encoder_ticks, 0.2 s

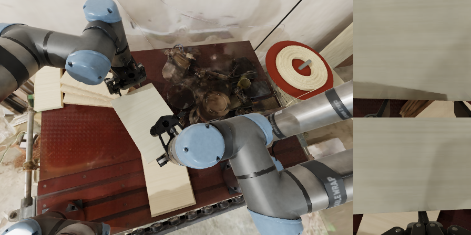R joints 3 -62 -133 -73 84 72, 147 -69 178, 11 5 -99, 35 -94 0, 0. L joints -111 -100 -102 -73 85 138, 421 33 164, -11 -4 -99, -35 94 0, 84. Camera 83 -1 748, 30 -19 -93, -24 -96 12
2085,1346,535,1215,3003,2873,0,781,909,891,1213,3019,3615,84

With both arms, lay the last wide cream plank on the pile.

2145,1355,527,1205,2988,2955,0,761,927,861,1218,3017,3619,83
